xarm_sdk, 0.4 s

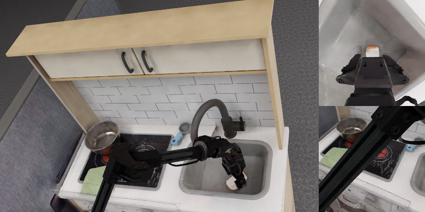R 313 -272 31, 2 0 -100, -75 -66 -1, 48. Camera -188 -513 957, 57 42 -70, 28 -91 -31
arm.set_servo_cartesian([312.9, -272.4, 31.0, -179.3, -0.7, -48.8])
arm.set_gripper_position(790)

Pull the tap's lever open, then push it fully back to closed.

arm.set_servo_cartesian([318.1, -272.6, 80.6, -173.1, -1.1, -65.4])
arm.set_gripper_position(805)
